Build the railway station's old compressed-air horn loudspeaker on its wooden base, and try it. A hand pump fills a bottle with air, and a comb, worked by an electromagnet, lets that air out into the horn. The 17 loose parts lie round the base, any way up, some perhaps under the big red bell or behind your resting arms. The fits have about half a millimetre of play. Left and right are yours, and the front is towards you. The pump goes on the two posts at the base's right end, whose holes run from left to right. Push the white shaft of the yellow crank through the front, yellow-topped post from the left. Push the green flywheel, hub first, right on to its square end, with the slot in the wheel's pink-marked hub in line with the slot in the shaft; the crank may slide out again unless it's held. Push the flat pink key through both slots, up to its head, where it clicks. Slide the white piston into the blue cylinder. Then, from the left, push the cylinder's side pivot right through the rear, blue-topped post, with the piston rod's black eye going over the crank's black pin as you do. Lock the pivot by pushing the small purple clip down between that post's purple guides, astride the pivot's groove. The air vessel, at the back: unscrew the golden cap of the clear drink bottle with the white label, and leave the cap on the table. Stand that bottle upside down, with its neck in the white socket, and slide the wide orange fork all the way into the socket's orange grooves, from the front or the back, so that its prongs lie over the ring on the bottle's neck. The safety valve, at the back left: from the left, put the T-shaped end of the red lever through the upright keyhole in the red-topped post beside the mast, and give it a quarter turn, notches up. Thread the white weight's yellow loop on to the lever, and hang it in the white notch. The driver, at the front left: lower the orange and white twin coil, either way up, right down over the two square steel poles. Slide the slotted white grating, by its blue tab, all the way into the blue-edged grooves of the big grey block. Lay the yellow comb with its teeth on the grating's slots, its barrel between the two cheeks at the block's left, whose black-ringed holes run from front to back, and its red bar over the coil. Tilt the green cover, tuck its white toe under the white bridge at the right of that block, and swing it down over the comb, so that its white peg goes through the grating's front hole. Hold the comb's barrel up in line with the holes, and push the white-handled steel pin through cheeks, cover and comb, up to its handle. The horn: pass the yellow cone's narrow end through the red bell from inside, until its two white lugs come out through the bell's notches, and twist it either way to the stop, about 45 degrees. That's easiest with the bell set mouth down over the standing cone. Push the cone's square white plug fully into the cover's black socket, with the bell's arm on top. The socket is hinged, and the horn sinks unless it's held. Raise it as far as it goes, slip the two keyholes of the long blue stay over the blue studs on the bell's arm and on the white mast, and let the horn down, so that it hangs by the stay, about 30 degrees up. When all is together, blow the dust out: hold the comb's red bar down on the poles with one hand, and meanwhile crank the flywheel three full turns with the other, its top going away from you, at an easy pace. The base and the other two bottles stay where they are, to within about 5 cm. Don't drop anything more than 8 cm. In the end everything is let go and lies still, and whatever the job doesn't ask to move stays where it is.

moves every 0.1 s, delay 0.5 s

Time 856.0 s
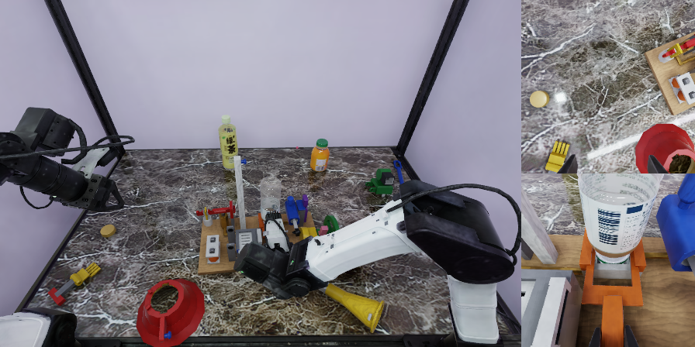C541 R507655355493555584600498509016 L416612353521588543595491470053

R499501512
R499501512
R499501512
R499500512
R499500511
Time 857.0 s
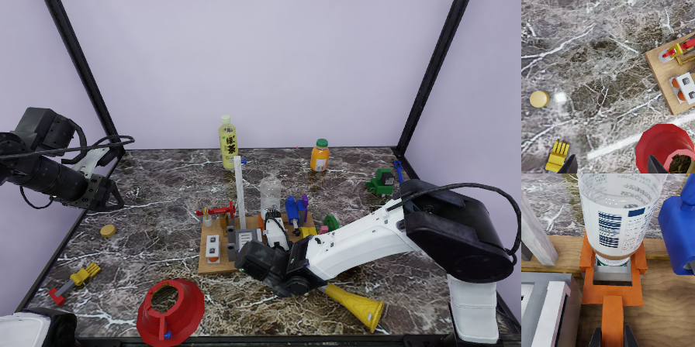C541 R507655356493555583600498510016 L416612353521588543595491470053

R499500510
R499500510
R499500510
R499500510
R499500509
R499500509
R499500509
R499500509
R499500509
R499500508
R499500508
R499500508
R499500508
R499500507
R499500507
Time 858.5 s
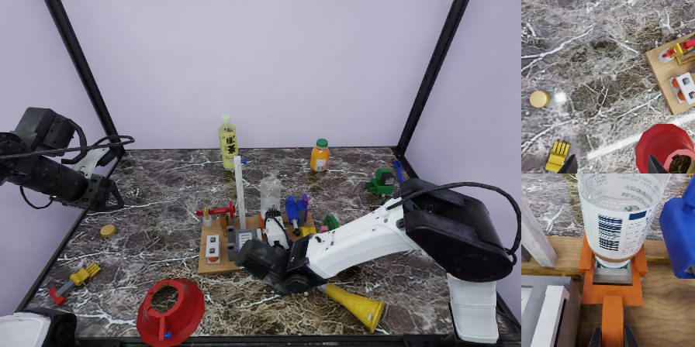C541 R507655356493555583599498510016 L416612353521588543595491470053

R499500507
R499500507
R499500506
R499500505
R499500504
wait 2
R500500497
R500500497
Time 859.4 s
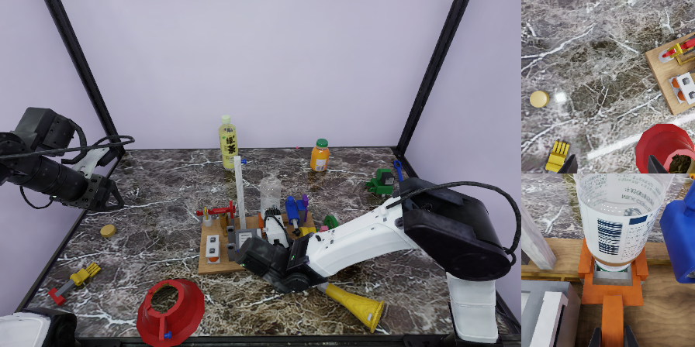C541 R507655358492555583599498510016 L416612353521588543595491470053

R500500497
R500500497
R500500497
R500500497
R500500499
R500500502
R500500505
R499500507
R498500508
R498500510
R498500512499500500490
R498500512
R498500512
R498500510
R499500509
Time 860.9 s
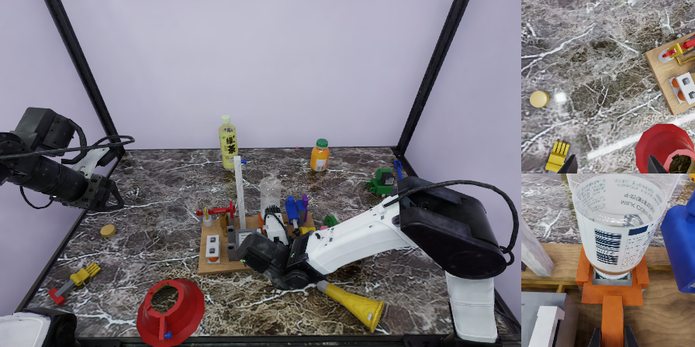C541 R507655360493554584599498510016 L416612353521588543595491470053

R499500508
R499500507
R499499507
R499500506
R499500504
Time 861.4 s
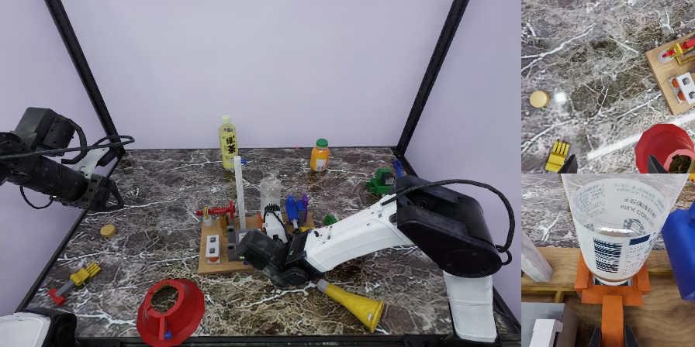C541 R506655361493554584600498509016 L416612353521588543595491470053

R499500504
R499500503
R499500503
R499500502
R499500502
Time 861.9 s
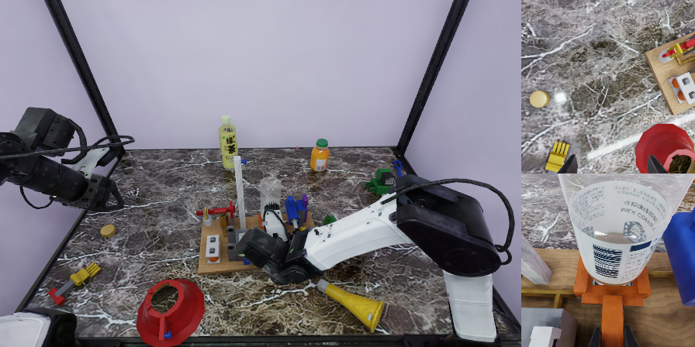C541 R506655362493555583600498510016 L416612353521588543595491470053

R499500502
R499500502
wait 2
R499500501
R499500501
hold
R499500502
R499500503
R499500504
R498500504
R498500504
R498500504
R498500504
R499500504
R498500504
R498500504
R498500504
R499499504
R498500504
R499500504
R498500504
R498499504
R498500502
R497500499
R497500499500499500514
R498500500500499500506
R498500500500500500505
R498503494
R499504490
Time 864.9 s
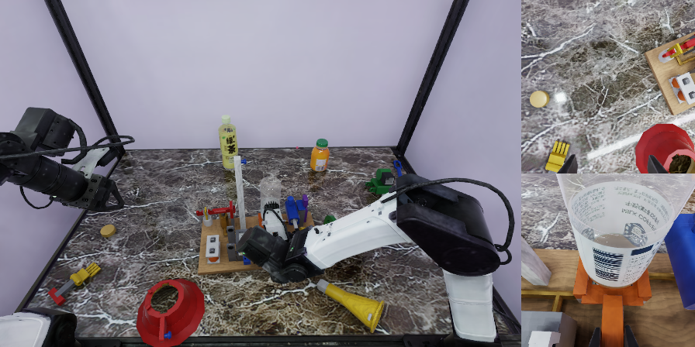C541 R506655363493555583599498510016 L416612353521588543595491470053

R499504490
R499504491
R499504491
R500504493
R501502491
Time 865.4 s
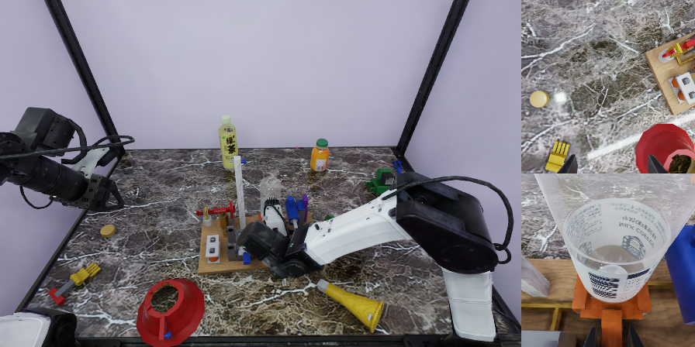C541 R506654365493555584600500509022 L416612353521588543595491470053

R501499490
R503494486
R504488482
R505485480
R505480480
R505479487
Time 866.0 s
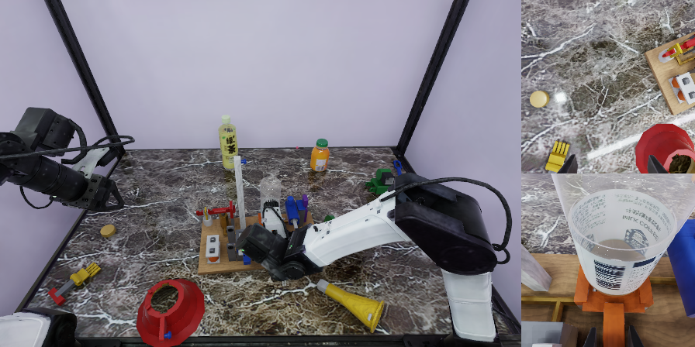C541 R506655363493555583600498510022 L416612353521588543595491470053

R505480494501501503500
R506483500502501502500
R506485502
R506486502
R506486502
